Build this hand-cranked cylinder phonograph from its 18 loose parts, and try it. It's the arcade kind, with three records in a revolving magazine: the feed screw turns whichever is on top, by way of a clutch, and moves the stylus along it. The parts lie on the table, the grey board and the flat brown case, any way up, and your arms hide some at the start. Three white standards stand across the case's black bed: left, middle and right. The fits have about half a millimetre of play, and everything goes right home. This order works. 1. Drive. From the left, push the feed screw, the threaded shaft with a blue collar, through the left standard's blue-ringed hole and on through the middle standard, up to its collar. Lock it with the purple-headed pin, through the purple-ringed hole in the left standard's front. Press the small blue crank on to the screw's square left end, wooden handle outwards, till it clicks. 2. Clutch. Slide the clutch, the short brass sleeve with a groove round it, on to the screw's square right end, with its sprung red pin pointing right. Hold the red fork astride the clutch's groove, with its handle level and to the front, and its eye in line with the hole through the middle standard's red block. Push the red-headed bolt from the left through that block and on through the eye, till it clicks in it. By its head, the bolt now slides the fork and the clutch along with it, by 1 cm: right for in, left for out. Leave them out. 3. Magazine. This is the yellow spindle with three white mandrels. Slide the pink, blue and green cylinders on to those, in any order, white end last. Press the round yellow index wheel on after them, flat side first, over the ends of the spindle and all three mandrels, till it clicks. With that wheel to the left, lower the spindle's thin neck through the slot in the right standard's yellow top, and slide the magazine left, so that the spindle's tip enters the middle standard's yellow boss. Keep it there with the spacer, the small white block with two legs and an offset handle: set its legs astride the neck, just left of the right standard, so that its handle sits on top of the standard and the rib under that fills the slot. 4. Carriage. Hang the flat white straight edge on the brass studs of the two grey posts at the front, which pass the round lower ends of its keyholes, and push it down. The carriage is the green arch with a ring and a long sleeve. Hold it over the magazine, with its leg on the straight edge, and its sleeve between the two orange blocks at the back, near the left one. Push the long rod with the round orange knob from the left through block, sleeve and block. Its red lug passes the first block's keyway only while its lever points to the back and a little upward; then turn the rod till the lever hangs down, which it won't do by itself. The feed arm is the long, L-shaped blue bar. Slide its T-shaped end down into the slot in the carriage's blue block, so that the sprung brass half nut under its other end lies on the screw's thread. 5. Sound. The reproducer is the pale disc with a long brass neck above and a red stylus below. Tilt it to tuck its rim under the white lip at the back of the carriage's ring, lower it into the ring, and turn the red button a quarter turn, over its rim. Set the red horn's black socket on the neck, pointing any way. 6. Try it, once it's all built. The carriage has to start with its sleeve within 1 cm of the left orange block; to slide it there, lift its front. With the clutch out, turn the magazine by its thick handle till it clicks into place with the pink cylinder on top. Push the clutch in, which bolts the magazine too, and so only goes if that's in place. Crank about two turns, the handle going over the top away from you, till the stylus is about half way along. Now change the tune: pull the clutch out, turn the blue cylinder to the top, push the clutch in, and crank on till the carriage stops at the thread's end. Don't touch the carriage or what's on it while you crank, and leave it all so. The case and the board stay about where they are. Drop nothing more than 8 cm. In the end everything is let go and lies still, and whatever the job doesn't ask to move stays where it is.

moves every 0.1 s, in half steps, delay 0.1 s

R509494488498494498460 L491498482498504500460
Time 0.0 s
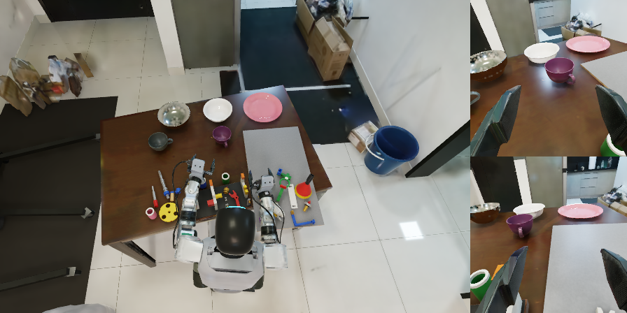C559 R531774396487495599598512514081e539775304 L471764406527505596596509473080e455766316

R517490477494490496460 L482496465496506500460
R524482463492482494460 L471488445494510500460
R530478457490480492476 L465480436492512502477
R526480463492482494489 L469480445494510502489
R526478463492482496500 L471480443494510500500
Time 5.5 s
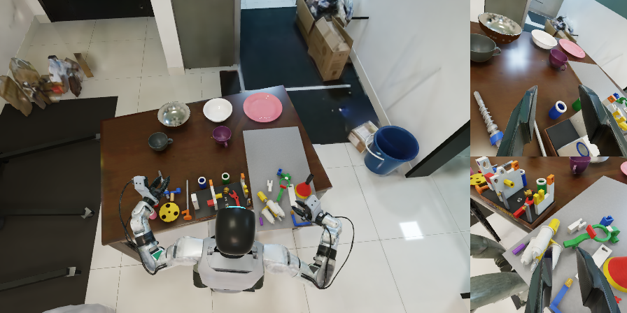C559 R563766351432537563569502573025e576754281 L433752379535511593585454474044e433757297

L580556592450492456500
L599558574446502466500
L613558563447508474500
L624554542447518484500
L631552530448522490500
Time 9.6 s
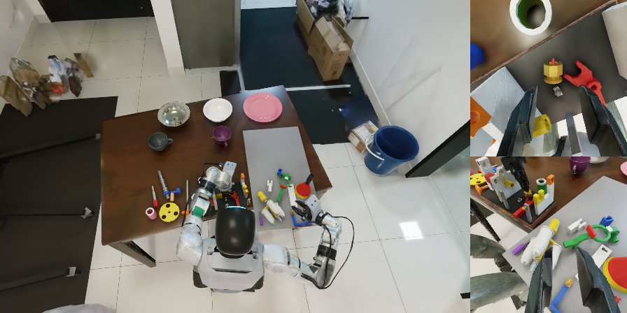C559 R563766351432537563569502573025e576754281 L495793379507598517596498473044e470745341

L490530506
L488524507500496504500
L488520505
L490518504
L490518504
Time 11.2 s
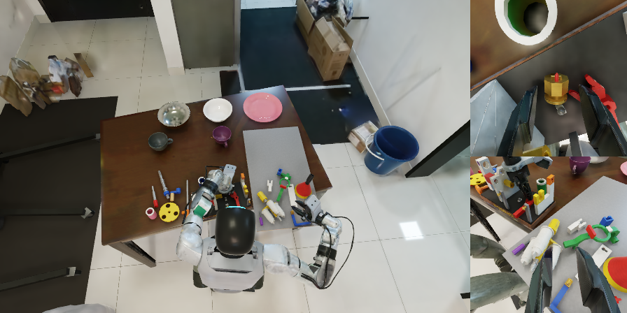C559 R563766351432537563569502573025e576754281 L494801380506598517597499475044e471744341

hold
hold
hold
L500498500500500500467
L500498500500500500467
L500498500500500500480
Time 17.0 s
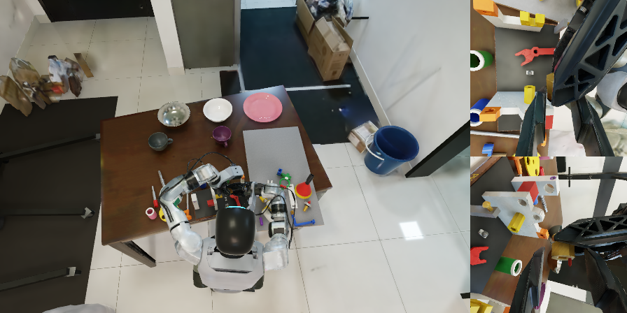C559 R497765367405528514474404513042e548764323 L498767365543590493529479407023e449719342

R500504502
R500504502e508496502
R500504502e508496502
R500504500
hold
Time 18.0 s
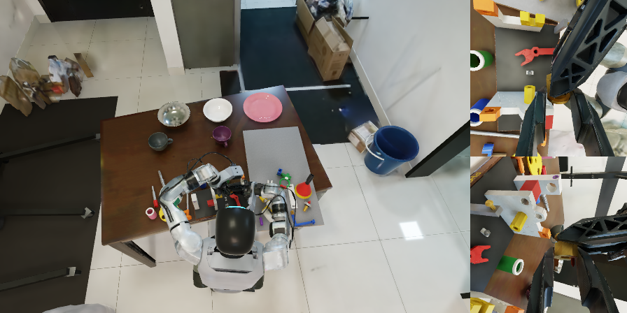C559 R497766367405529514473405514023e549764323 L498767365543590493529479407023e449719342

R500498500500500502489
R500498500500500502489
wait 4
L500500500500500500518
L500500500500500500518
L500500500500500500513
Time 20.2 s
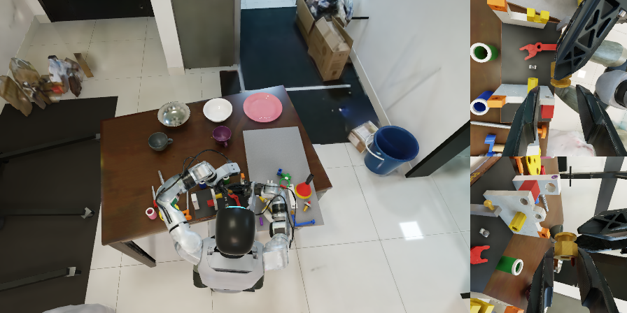C559 R497766367405528514474405514023e549764323 L492763366543590496535480408037e445717339

L409532518508442506500
L403546518508434506500
L405542522512434505500
L405542524512434503500e456514452
L407540528514434503500e462512454
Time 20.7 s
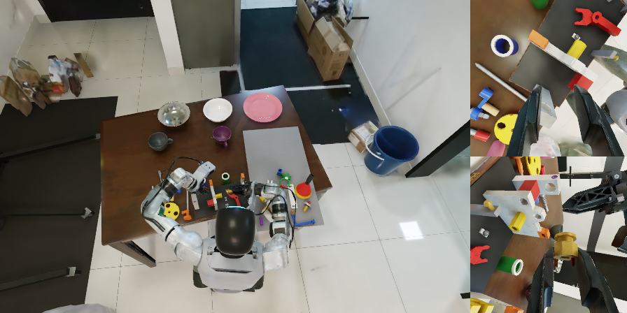C559 R497766367405528514474405514023e549764323 L470772370533592520574488434034e433722330

L403544530514430503500
L399550527512430503500
L395544533516428505500
L387550527512428507500
L391546531514428505500
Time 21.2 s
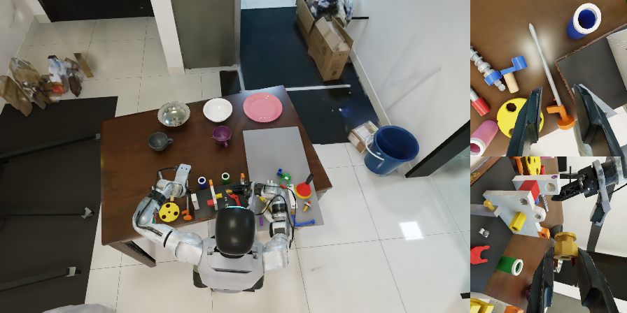C559 R497766367405528514474404514023e549764323 L448784375512591540598496480034e427727322

L389544531514428505500e502554490
L401542527512434505500e508558496
L403532524512442507500
L415516524510454510500
L433518513506464508500
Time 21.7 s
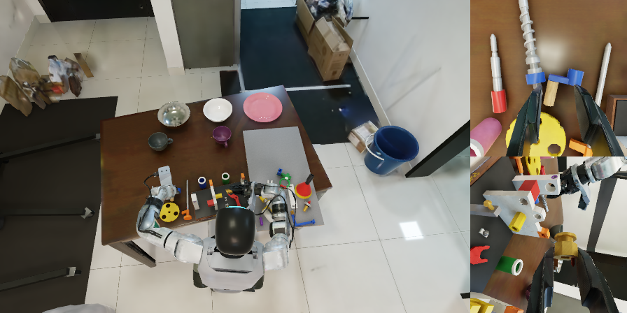C559 R497766367405528514474404514023e549764323 L428794380488587547596498528034e428737320

L458512504502478506500e508522504
L476502503502490506500e504516500
L486496501
L488498497
L492502496
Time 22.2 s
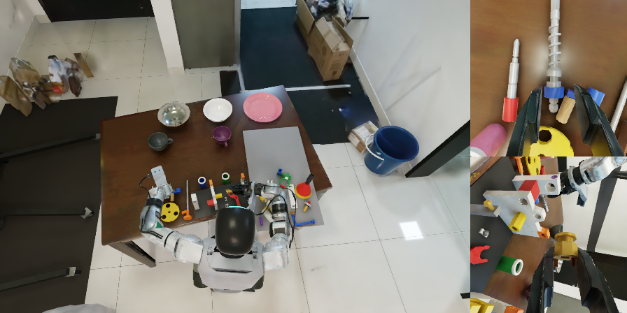C559 R497766367405528514474404514023e549764323 L422796382480586547591499540034e429740321

L494502494
L496500496
hold
hold
hold
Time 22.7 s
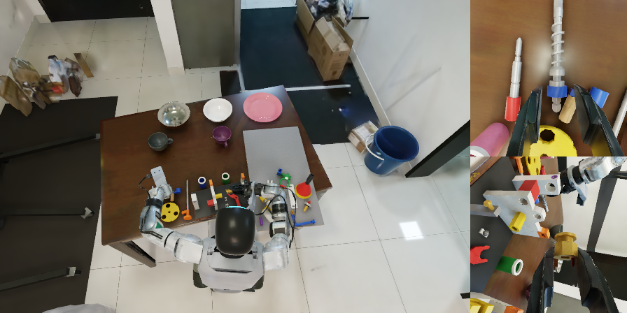C559 R497766367405528514474404514023e549764323 L421797381479586547592500540034e429740320

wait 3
L496514506
L494526510
L493534512
L493532512
L492526510
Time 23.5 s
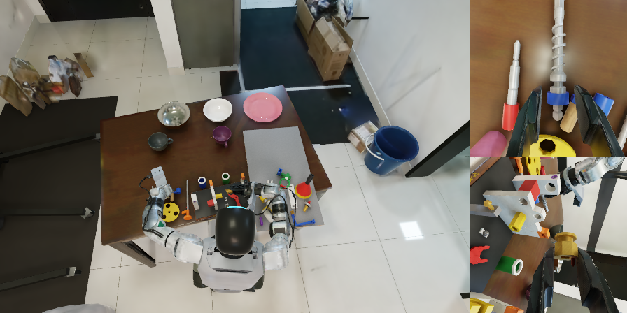C559 R497766367405528514474404514023e549764323 L420800383479586547592500540034e431742323

L494522508
L496518506
L498518508
L498518508
L498518506
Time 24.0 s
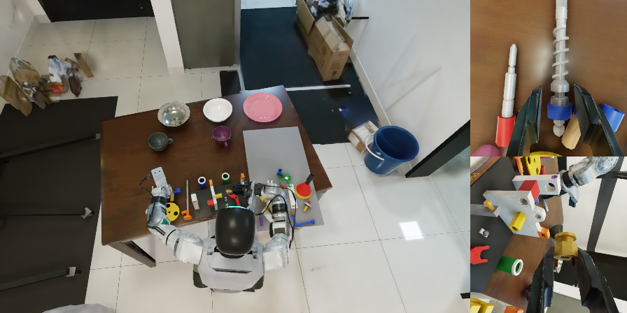C559 R497766367405528514474404514023e549764323 L419804385479586547591500541034e434743326

L498512504
L500506502
L502504502
L504502504
L504502502
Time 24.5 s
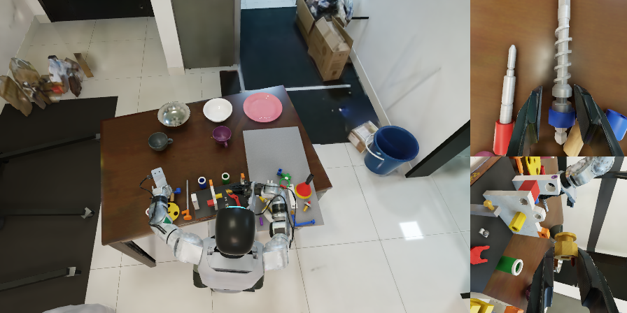C559 R497766367405528514474404514023e549764323 L418806385478586547591501541034e436744327

L506502502
L506502502
L504502502
L504500502
hold
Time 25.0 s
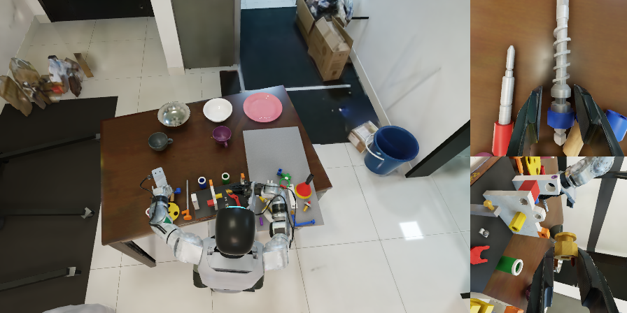C559 R497766367405528514474404514023e549764323 L419806385478586547592501540034e436744327

hold
L500500500498500500475
L500500500498500500475
L498502498498500500484
L498502498500500500484
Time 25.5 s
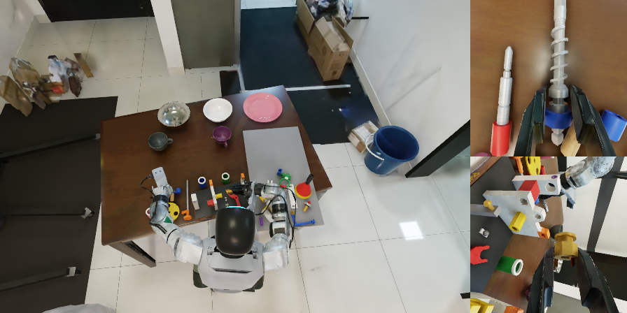C559 R497766367405528514474404514023e549764323 L419806386479586547592501540025e437744328

L500502498500500500484
hold
hold
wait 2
L496498498500504500490
L492496496500508500490
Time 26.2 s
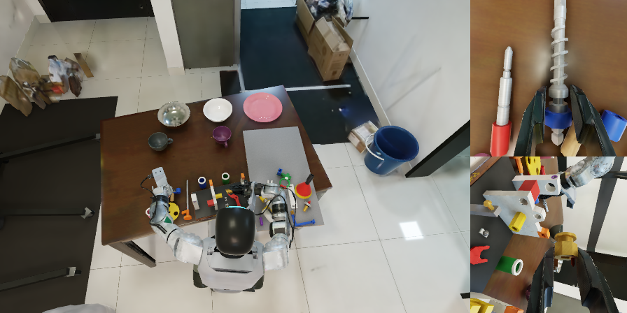C559 R497766367405528514474404514023e549764323 L419806386479586547592501540025e436744328

L486498495498514502490
L484498495500516502490
L484498497500510502490
L488500499500508502490
L486500497500508502490
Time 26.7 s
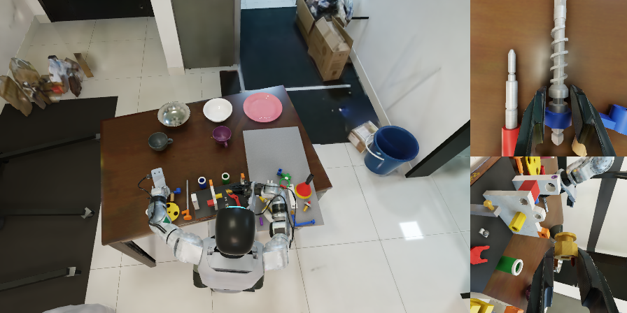C559 R497766367405528514474404514023e549764323 L418806385484586548595500532025e435743327

L488500499
L492500498
L492500498
L494500498
L494500498
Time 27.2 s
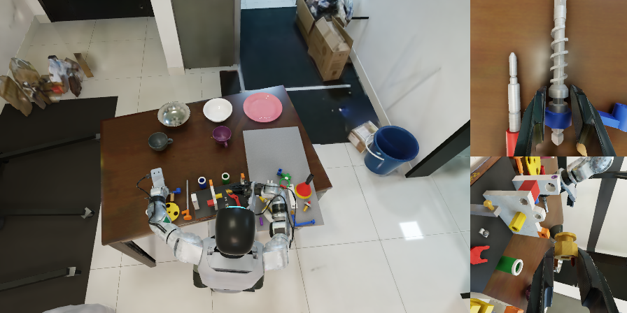C559 R497766367405528514474404514023e549764323 L417806385486586549596500528025e435743327

L494500498
L496500498
hold
hold
L498500500500498500519
L498500500500498500519
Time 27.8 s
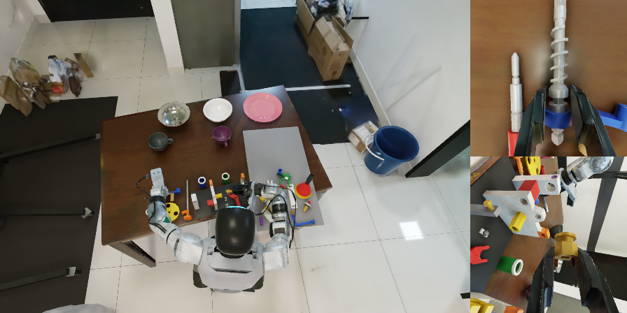C559 R497766367405528514474404514023e549764323 L416806385485586549596500528027e436743327

L500500500500500500514
L504500502
L504498502
hold
hold
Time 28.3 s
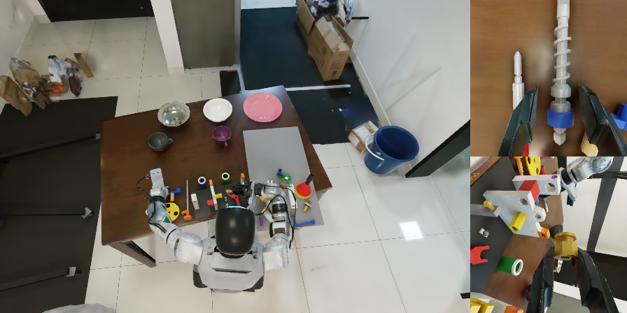C559 R497766367405528514474404514023e549764323 L416806384485586549596501528043e435743327

hold
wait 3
L502500492
L505500482500502502500
L509498486
L518498491
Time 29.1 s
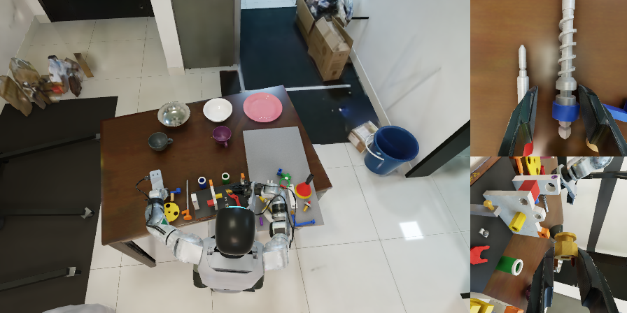C559 R497766367405528514474404514023e549764323 L415806382483586548596503528043e433743325

L516498491
L511498487
L511498487
L512498493
L510498494
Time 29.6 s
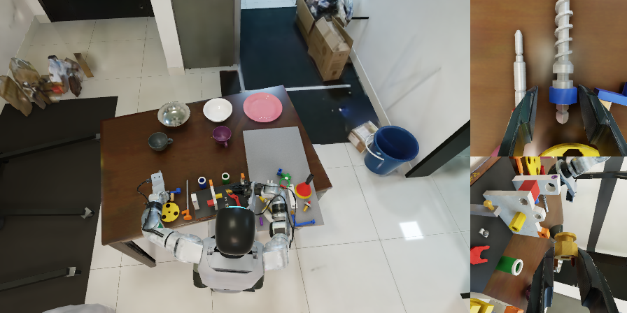C559 R497766367405528514474404514023e549764323 L417806379484586548596503527043e430742320

L510496492
L508496494
L506496500
L502496504
L500498504
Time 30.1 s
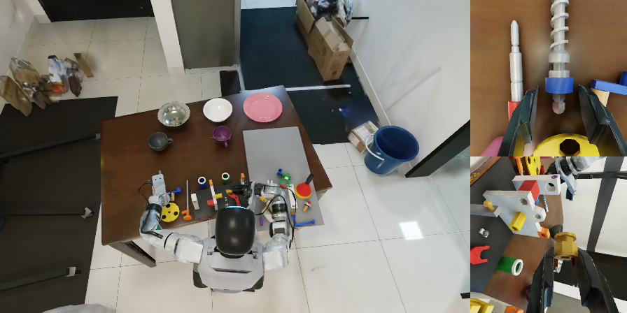C559 R497766367405528514474404514023e549764323 L419806377484586548596502527043e429742318

hold
L500498504
L500498502
hold
hold
L500500500500500500470
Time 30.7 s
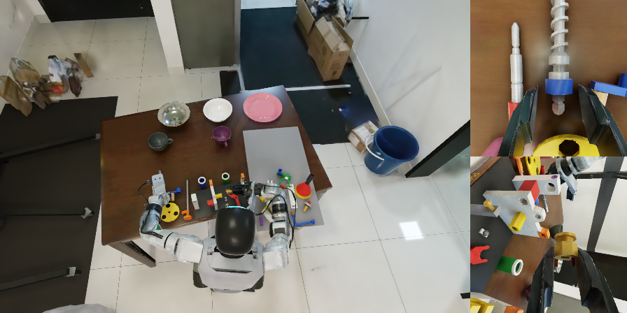C559 R497766367405528514474404514022e549764323 L419806377484586549596502527043e429742318

L500500500500500500470
L500500500500500500483
L500500500500500500489
L500500500500500500489
L500500500500500500489
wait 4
R502508504492502498490 L500482500
R502514506482504499490 L500464500
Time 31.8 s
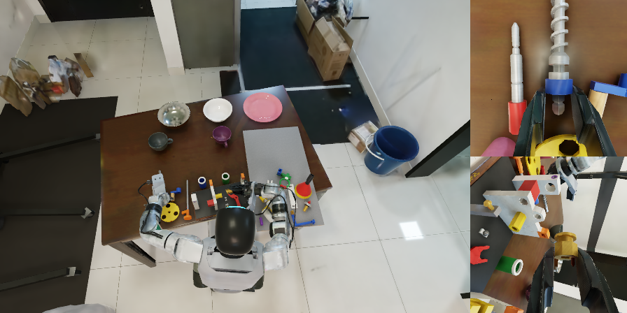C559 R497766367405528514474405514022e549764323 L419806377484586549596502528026e428742318

R502524510468508497490 L502454494506512510490
R503528514460510498490 L504456490513522519490
R505538518450514498490 L507464486521536531490
R507544520444516499490 L510466492528544539490
R507546520440518499490 L508466492532548545490
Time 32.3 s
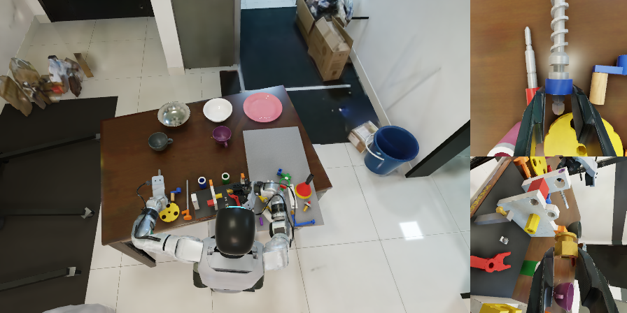C559 R498771369407533513474411537022e549763324 L418799373481582554598510519026e424737312

R505544520440516499490 L508466492532550545490
R497538516446514498490 L508466490532550547490
R493534512452512498490 L508466490532550547490
R478522503472508497490 L509468488532550547490
R466510496488504499490 L507470484532550547490
